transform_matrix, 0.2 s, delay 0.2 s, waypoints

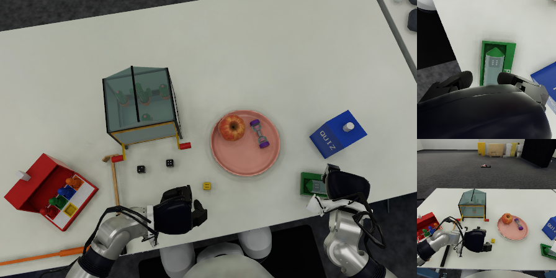R 205 -299 74, 2 -1 -100, 97 -24 2, 36, tips -20 61 131, -21 103 125, -47 35 52. L 247 51 64, 48 -28 -83, -49 -87 1, 36, tips 21 62 133, 18 100 131, 49 36 55. Camera 181 6 755, 30 -5 -95, -18 -98 0
right matrix: 0.236 0.972 0.023 0.205 0.972 -0.236 -0.008 -0.299 -0.002 0.025 -1.000 0.074; gripper: 0.036; thumb: -0.020 0.061 0.131; index: -0.021 0.103 0.125; middle: -0.047 0.035 0.052
left matrix: 0.728 -0.487 0.483 0.247 -0.402 -0.873 -0.275 0.051 0.556 0.006 -0.831 0.064; gripper: 0.036; thumb: 0.021 0.062 0.133; index: 0.018 0.100 0.131; middle: 0.049 0.036 0.055

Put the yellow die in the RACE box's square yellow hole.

right matrix: 0.318 0.948 0.003 0.200 0.948 -0.318 -0.009 -0.312 -0.008 0.006 -1.000 0.068; gripper: 0.042; thumb: -0.020 0.062 0.131; index: -0.021 0.102 0.125
left matrix: 0.730 -0.483 0.484 0.247 -0.400 -0.876 -0.269 0.051 0.554 0.003 -0.832 0.064; gripper: 0.042; thumb: 0.021 0.062 0.132; index: 0.018 0.100 0.130
